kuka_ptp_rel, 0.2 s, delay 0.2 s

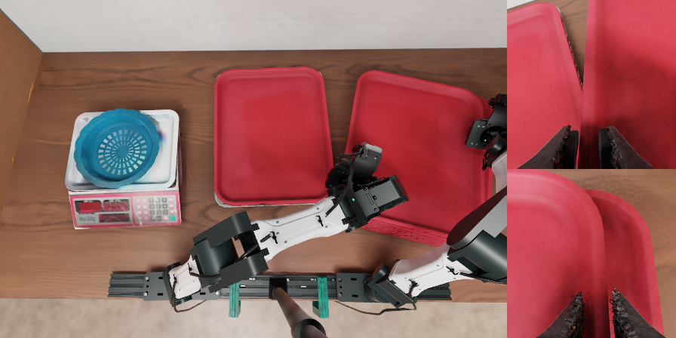R joints -39 106 72 -12 -12 -24, 405 -538 139, 65 -28 -71, -25 -96 15, 15. L joints -69 119 92 -29 -45 -33, 300 -170 160, 81 -10 -58, -25 -95 -19, 13. Camera 32 45 916, 31 2 -95, 1 -100 -2

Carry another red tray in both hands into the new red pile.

R: PTP_REL {A1 -1.61, A2 1.65, A3 -0.05, A4 1.31, A5 -0.71, A6 -0.58}
R: GRIP(0.0)
L: PTP_REL {A1 -0.67, A2 2.67, A3 1.36, A4 1.33, A5 -0.35, A6 0.16}
L: GRIP(0.0)
